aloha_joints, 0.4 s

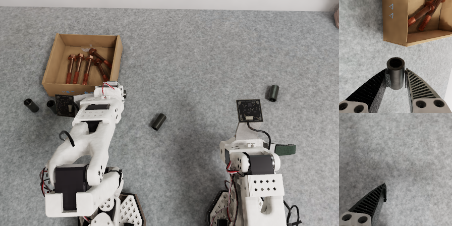R joints -7 -102 91 73 -89, 119 -118 45, 48 3 -88, 2 -100 -2, 111. L joints -9 -26 63 13 2, 223 123 74, 64 3 -77, 77 1 64, 17. Camera -64 5 566, 44 2 -90, 1 -100 -2
[-0.157, -0.459, 1.091, 0.233, 0.030, 0.15, -0.115, -1.777, 1.590, 1.276, -1.561, 1.00]

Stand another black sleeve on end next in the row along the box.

[-0.379, -0.458, 1.388, -0.346, -0.814, 0.02, -0.115, -1.777, 1.590, 1.276, -1.561, 1.00]
